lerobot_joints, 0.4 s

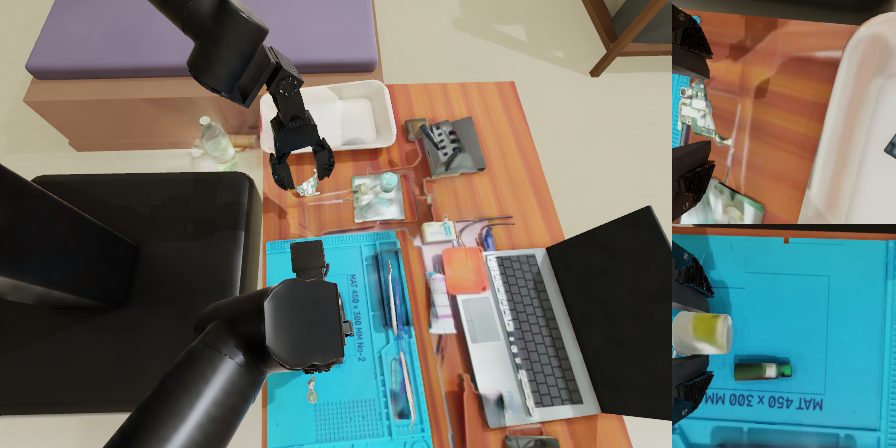R joints -36 -30 86 -82 9 45 39, 309 -146 54, 0 6 -100, 100 10 0, 38. L joints -1 33 -41 -95 159 -42 42, 281 172 75, 9 -28 -96, 95 31 0, 57. Camera 335 -202 714, 1 39 -92, 100 -3 0
{"right_j1.pos": -35.6, "right_j2.pos": -29.8, "right_j3.pos": 85.6, "right_j4.pos": -81.9, "right_j5.pos": 8.6, "right_j6.pos": 45.4, "right_j7.pos": 39.1, "right_grip.pos": 47, "left_j1.pos": -1.3, "left_j2.pos": 33.4, "left_j3.pos": -40.9, "left_j4.pos": -94.9, "left_j5.pos": 159.2, "left_j6.pos": -41.8, "left_j7.pos": 41.7, "left_grip.pos": 69}

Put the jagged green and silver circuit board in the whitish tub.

{"right_j1.pos": -31.1, "right_j2.pos": -22.1, "right_j3.pos": 83.0, "right_j4.pos": -81.7, "right_j5.pos": 10.6, "right_j6.pos": 54.1, "right_j7.pos": 37.6, "right_grip.pos": 31, "left_j1.pos": 0.4, "left_j2.pos": 37.7, "left_j3.pos": -33.7, "left_j4.pos": -90.0, "left_j5.pos": 160.0, "left_j6.pos": -31.3, "left_j7.pos": 45.1, "left_grip.pos": 56}
